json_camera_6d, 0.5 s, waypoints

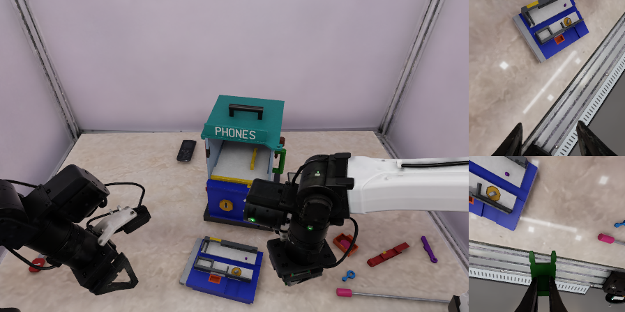R 110 228 561, -3 78 63, 97 -13 21, 11. L -200 211 545, 45 61 65, 67 25 -70, 59. Camera 664, 0 -76 -65
{"right": {"position": [0.110, 0.228, 0.561], "rotation": [-0.241, -0.613, 0.753, 0.970, -0.127, 0.207], "gripper": 0.011}, "left": {"position": [-0.200, 0.211, 0.545], "rotation": [0.589, -0.750, 0.301, 0.672, 0.247, -0.698], "gripper": 0.059}}

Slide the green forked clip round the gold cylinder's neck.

{"right": {"position": [-0.008, 0.272, 0.581], "rotation": [0.209, -0.581, 0.786, 0.977, 0.148, -0.151], "gripper": 0.000}, "left": {"position": [-0.200, 0.211, 0.545], "rotation": [0.589, -0.751, 0.300, 0.671, 0.248, -0.699], "gripper": 0.060}}
